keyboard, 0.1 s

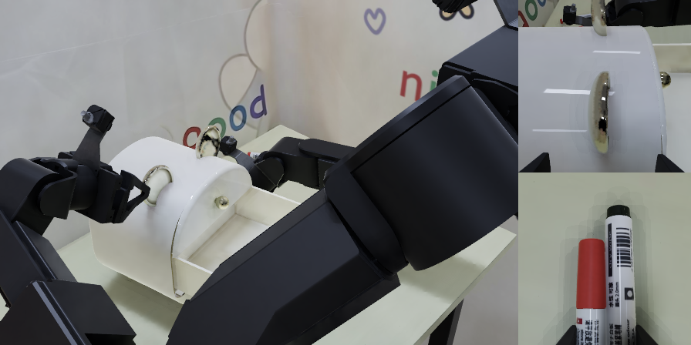R -42 801 1047, -52 80 30, 50 0 87, 29. L -184 540 742, 48 50 72, 83 0 -55, 56. Camera 814, 0 57 82, 100 0 0

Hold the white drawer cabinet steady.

R> r7 x15 L> f1
